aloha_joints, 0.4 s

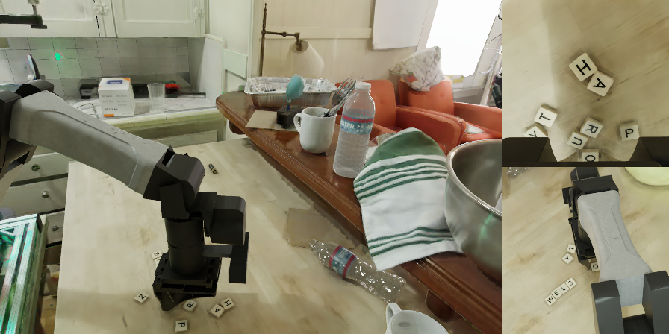R joints -30 125 101 -64 0 -1, 331 -190 14, 2 -1 -100, -48 -88 0, 28. Camera 282 -590 482, 40 79 -46, 90 -44 4
[-0.519, 2.188, 1.761, -1.123, -0.002, -0.018, 0.38]

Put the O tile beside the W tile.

[-0.521, 2.196, 1.759, -1.130, 0.000, -0.029, 0.38]
